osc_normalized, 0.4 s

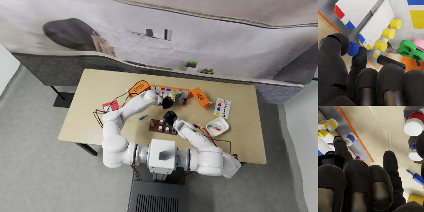R 363 -29 90, 8 5 -100, -86 -51 -9, 32, tips -43 -142 186, -25 -180 187, -25 -129 97, -21 -133 86, 2 -125 79. L 525 -6 68, 44 9 -89, 11 -99 -5, 12, tips -27 137 199, -11 153 190, -20 121 109, -9 124 99, 0 122 84. Camera -181 10 1372, 46 3 -89, 10 -100 1

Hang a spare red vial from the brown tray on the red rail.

[-0.002, 0.000, -0.069, 0.000, 0.000, 0.000, 0.26, 0.000, 0.000, 0.000, 0.000, 0.000, 0.000, 0.000, 0.000, 0.000, 0.000, 0.000, 0.000, 0.000, 0.000, 0.000, -0.001, 0.000, 0.000, 0.000, 0.000, 0.000, 1.00, 0.000, 0.000, 0.000, 0.000, 0.000, 0.000, 0.000, 0.000, 0.000, 0.000, 0.000, 0.000, 0.000, 0.000, 0.000]
